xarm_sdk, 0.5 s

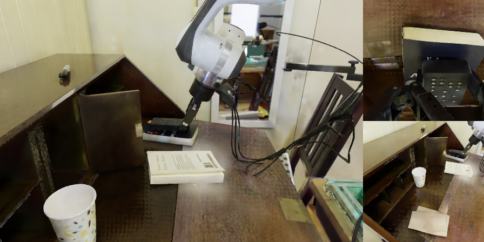R 496 -410 56, 42 -5 -91, 9 100 -1, 59. Camera 443 396 428, 7 -91 -41, -100 -8 0
arm.set_servo_cartesian([496.3, -409.8, 55.9, -179.2, 24.7, 175.1])
arm.set_gripper_position(572)

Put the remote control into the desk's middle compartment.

arm.set_servo_cartesian([488.1, -405.5, 82.6, -179.9, 25.5, 174.8])
arm.set_gripper_position(179)
